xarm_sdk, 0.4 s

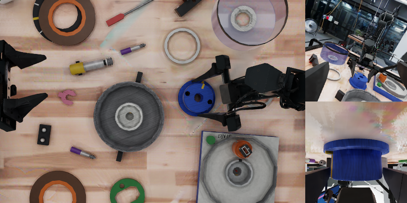R 15 -113 37, -16 87 -46, -98 -18 0, 80. L 51 221 215, 22 -97 8, -90 -17 41, 80. Camera 4 6 856, 0 0 -100, 1 -100 0
right.set_servo_cartesian([14.8, -113.3, 37.1, 179.9, 62.4, -79.9])
right.set_gripper_position(850)
left.set_servo_cartesian([50.8, 221.3, 214.8, 78.5, -65.1, 23.3])
left.set_gripper_position(850)

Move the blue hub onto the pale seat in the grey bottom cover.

right.set_servo_cartesian([14.6, -113.7, 35.8, 179.4, 62.1, -80.6])
right.set_gripper_position(342)
left.set_servo_cartesian([50.8, 221.3, 214.6, 78.6, -65.1, 23.2])
